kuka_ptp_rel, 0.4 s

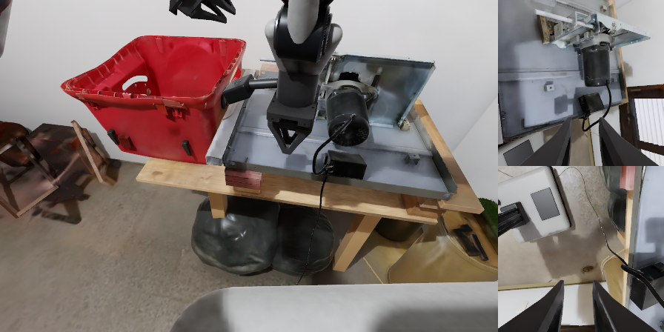R joints -94 30 -70 -108 74 85 -22, 392 -12 350, 0 0 -100, 95 -31 0, 24. L joints -89 30 -51 -48 116 74 -6, 606 97 499, 33 -69 -65, -28 -72 63, 23. Torso joints 707. Base. Camera 62 63 629, 70 -1 -71, -2 -100 0

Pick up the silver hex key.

R: GRIP(24.0)
L: GRIP(24.2)
SET_base({forward 19.3, left 5.0, turn_left 0.28})
